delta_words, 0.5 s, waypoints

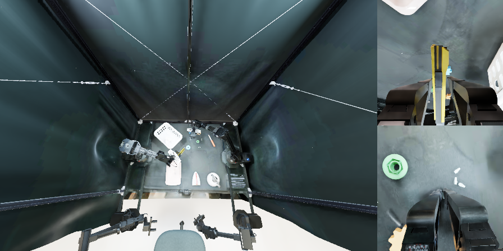R 71 1239 472, -7 90 -43, -98 1 18, 1. L -68 1152 260, 41 82 40, -70 0 71, 20. Camera 1259, 1 89 45, 100 -2 0

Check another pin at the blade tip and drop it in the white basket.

R left 16 up 90 near 56 cw 32 close 1 L right 0 tipaway 0 close 20
